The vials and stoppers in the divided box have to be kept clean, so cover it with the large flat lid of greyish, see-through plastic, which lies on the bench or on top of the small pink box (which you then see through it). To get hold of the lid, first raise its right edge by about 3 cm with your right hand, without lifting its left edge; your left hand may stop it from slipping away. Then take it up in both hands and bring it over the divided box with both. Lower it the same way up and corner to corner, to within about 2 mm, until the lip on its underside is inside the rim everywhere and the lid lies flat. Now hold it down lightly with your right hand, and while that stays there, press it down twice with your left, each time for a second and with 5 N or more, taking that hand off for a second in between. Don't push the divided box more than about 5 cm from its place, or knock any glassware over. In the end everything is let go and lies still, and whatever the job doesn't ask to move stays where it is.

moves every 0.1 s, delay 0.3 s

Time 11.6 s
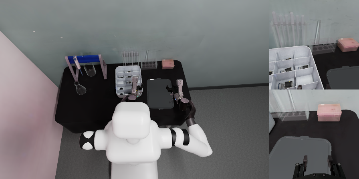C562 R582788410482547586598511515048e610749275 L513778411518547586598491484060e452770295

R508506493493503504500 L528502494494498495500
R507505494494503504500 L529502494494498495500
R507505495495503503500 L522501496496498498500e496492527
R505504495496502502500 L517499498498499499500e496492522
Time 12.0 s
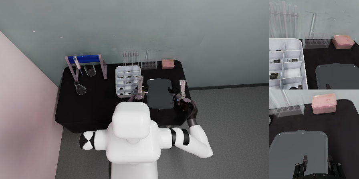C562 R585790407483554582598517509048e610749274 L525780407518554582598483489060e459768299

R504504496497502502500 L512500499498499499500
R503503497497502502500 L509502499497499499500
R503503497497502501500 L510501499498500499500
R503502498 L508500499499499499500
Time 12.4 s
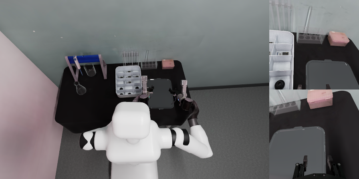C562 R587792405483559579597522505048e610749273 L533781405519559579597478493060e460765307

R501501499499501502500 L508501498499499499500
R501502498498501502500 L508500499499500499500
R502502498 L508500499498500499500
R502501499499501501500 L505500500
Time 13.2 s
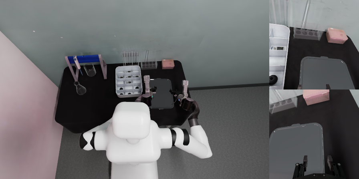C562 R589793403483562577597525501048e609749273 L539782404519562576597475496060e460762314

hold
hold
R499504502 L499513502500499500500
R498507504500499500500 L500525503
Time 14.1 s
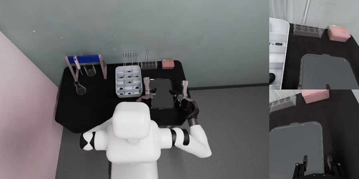C562 R589797404483562576597525501048e609750274 L539791405519562576596474497060e459762314

R498509500 L496517500
R497509501 L497515499
R497510501 L499513500
R497508500 L499510499e496496508
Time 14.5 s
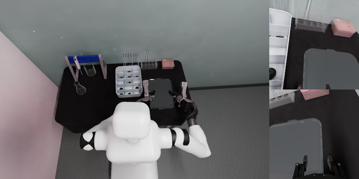C562 R588801404483562576597525501048e608751274 L538799404519562576596474497060e456762315

R496506500 L501507499e496495510
R495505501 L500505502
R495505501 L501506501
R495503501 L504505500
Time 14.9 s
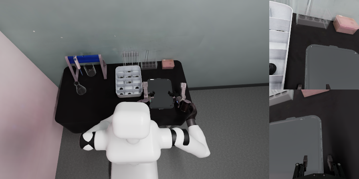C562 R588805404483562576597525501048e607751275 L538805404519563575596473497060e455762316

R493502499 L506505498
R492502498 L506505497e503494508
R490502498 L507505497e502493510
R493502498 L504504498
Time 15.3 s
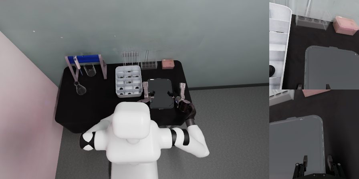C562 R587806404483562577597525501048e606752275 L539805405519561577597474497060e455760318

R495502499 L501505498
R495502498 L501505497
R495502498 L501504497
R495502498 L501505497
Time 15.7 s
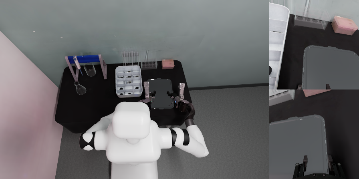C562 R585806404484562577597525500048e606753275 L540805405519561577597474497060e456759320

R495502498 L501505497
R495502498 L501505497
R495502498 L501505497
R494499498499499499500 L501504497
R492495498 L501504497499500499500
R492490499500499497500 L500503497499500498500
R492487501501499496500 L501502497499500497500
R492487501501498496500 L501502496498500497500e494498505
R493491501 L502502496e495496507
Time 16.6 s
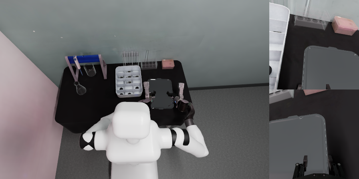C562 R585805404486564576597522500048e606753275 L540805405519561577596474497060e456759320

R493491501501499498500 L502502497499501499500
R493491501501499497500 L502503497
R493490501501499497500 L502503497500501498500
R493490501501499497500 L502502496
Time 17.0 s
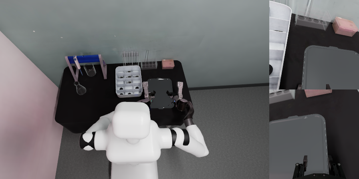C562 R584802404489564576599517500048e606753275 L540805405520561577596471498060e454758321

R493492501 L502503496499501498500
R494496501 L502503496e497497504
R495498500 L503503496e498497505
R495498500 L503503496
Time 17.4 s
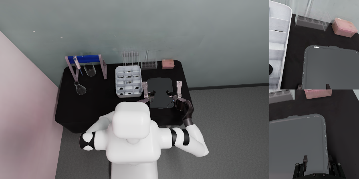C562 R584799404493565576599512500048e606753276 L539805405521560577595469498060e453758322

R495498501 L503503496
R495498501 L503503496
R495498500 L503503496
R495498500 L503503496
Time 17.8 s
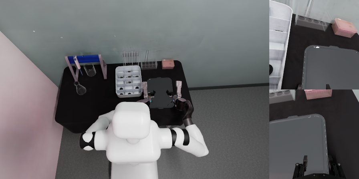C562 R584799404493564576599511500048e606753276 L539805405522560577595468498060e452757323

R495498500 L503503496
R495498500500498501489 L501503496499501498482
R494498500500498501489 L500503496499501495482
R495499500500498501485 L499504496499501494476
R495499500500498502489 L499505495499502495484
R496497500500498504492 L502497495499502499490
R498496500500499506494 L505489495498501502495
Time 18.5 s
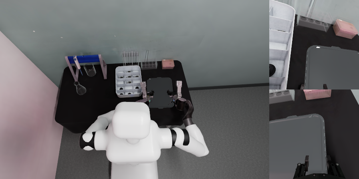C562 R584799404493564576599511500041e606753276 L538805406522560577594466499047e450758322

R500494500500499506500 L508483496499501504500e503491512
R501492501501499505500 L511480498500502503500e504490513
R500493501501499505500 L511482499501502502506
R499496500500499503500 L510487498501502501500
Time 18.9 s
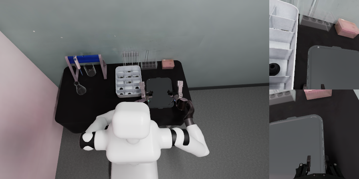C562 R585799404490564576599516500032e607752276 L535804405522561576594467500035e448758323

R498496500500499503500 L509489497
R497495500500499503500 L508489498500502501500
R497495500500499503500 L508488498
R497494501501499503500 L509488498500501501500
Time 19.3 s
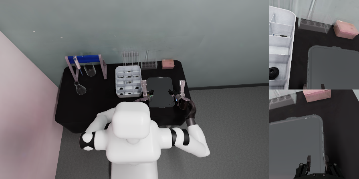C562 R586797404487563576598520500032e607751275 L536800405519562576596471500035e449755326

R497495500501499503500 L508488498
R497496500 L508490498501502500500e501494507
R496497500 L508493498e500495506
R496498500 L507495498
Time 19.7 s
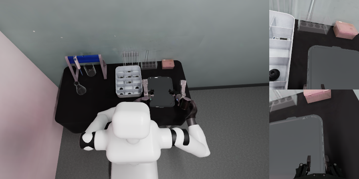C562 R586796404484563576597524500032e607751275 L536797405517563576597475499035e450754327

R495498500 L507496498
R495498500 L507497498
R495498500 L507497498
R495498500 L507497498
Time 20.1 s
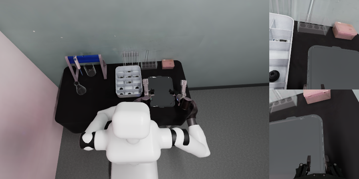C562 R586795404484563576597524500032e608751275 L537796405516562576597476499034e450753329

R495498500 L507497498
R495498500 L507497498
R496486500 L508485497
R497474500 L508473497
R486463505501498501500 L498462501500500498500
R476460509501497501500 L488459504
R467468513501497501500 L479468508501500498500
R462479514501497501500 L474479509501500498500
R464487511501497502500 L476488507500499499500
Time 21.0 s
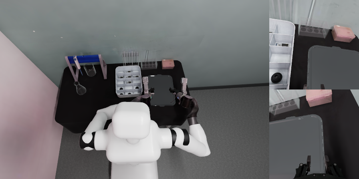C562 R584786404484564575597525500032e607751277 L534786405516563576597476500034e448751330

R464490511501497502500 L476490507
R461492512501497502500e492504522 L473492508
R463493511501497502500e494502521 L476493508500500499500
R464495511 L477494507
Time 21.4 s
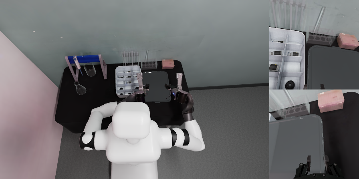C562 R573780409482564575597524502032e603755285 L523780409514563576597476502033e439749332

R462496512 L474495508
R463496510 L476496508500500499500
R464496510500497501500e489502521 L476496507
R462497511500497501500e488501523 L474497508
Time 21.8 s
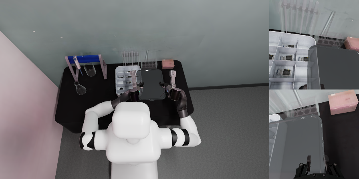C562 R561779414481564575597525503032e599758293 L511779413513564576597476503033e430748331

R464497510500497502500 L476497508500500498500
R463498510 L476497507
R462498511 L475498507
R464498509 L476498507
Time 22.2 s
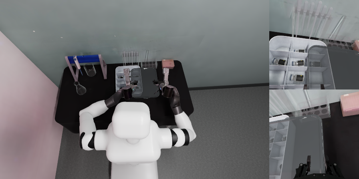C562 R548779419480564574597525505032e593760301 L498778417512564576597477505033e421746329

R464498509501498501500e485499518 L476499507500500499500
R462499511e483498520 L474499508
R464499510500497501500 L477499507
R467499508500497501500 L479500507
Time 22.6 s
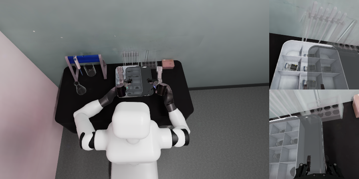C562 R536779423479564574597525505032e585761308 L486779421511564576597476506033e413744326

R470499507 L482501506
R472500506 L484501506500500499500
R476500505 L488500504
R481499503 L493500503
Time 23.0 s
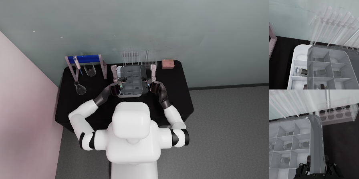C562 R525780428478564573597525507032e579760315 L475779425511564576597476506033e407742324

R485500502 L496501502
R487501502 L499502502
R487501502 L499502501
R487500502 L499501501
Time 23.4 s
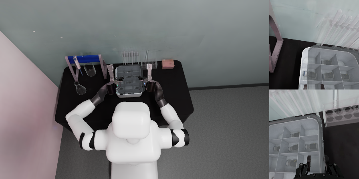C562 R518781430478564573597525507032e575760318 L468780427510564576597477507033e404740322

R488500501 L499501502
R488500501 L500501502
R489500501 L501501501
R492499500 L503499500
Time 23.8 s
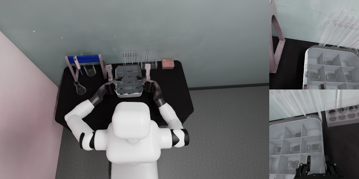C562 R515782431478564573597525507032e572760319 L465782428510564576597477507033e402740321

R494497499 L505498500
R494497499 L506498500
R494497500 L506498500
R494497500 L506498499
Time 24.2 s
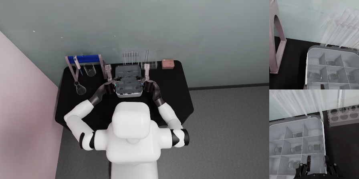C562 R514783432478564573597525507032e571760319 L464782428510564576597477507033e402740321

R495497499 L507498499
R495497499 L507498500
R495497499 L507497500
R495499498 L507500499
R496501497 L508503499501502497500
R496501497500500500500 L508503499500502497500
R495501498 L507503498
R494501499 L506502499
R495502499 L507502500
R495502500 L507502500
R495501501501499501500 L507502501
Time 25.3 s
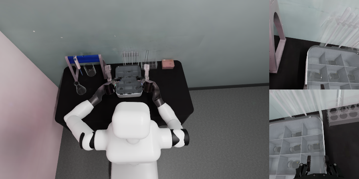C562 R514784431479565573597524506032e571760319 L464784428511564576597475507033e402740320

R495500501 L508501501501502499500
R496499500 L508499500
R496498500 L508499499
R496498500 L508499499
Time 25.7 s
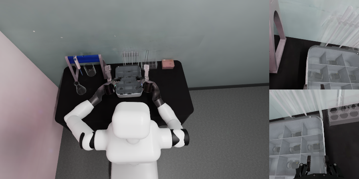C562 R513785432479564574597524506032e571760319 L463785429511564576597475507033e402740320

R496498500 L508499499
R496498500 L508499499
R496498500 L508499499
R496498500 L508499499
R496497500 L508499499
R496498500 L508500499
R496499500 L508502499
R497500500 L506502499
R498500500 L505502500
R499501500 L504501500
R500501500 L502501500
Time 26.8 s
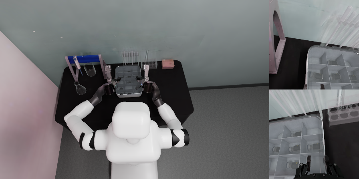C562 R513786432479564574597524507032e571760319 L463786429511564576597475506033e402740320

R500501500500499501504 L502500499500501499514
L502500499
L502500499
L502500500500500500492
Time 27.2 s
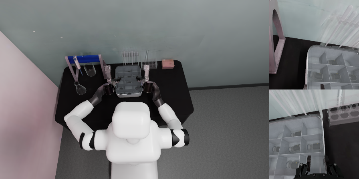C562 R513786432478564574597525507032e572760319 L463786429512564576597475506035e402740320

L502500500500500500491
L502500499500500500494
hold
L502500500
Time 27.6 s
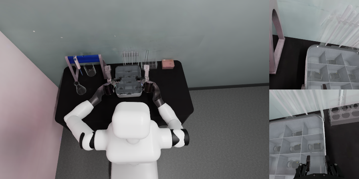C562 R513786432477564574596526508035e572760319 L464786429513564576597474505041e402740320

L502500500
R500500500500500499521 L502500499500501499519
R500500500500500500521 L502500499500501499519
R500500500500500500513 L501500500500500500513
hold
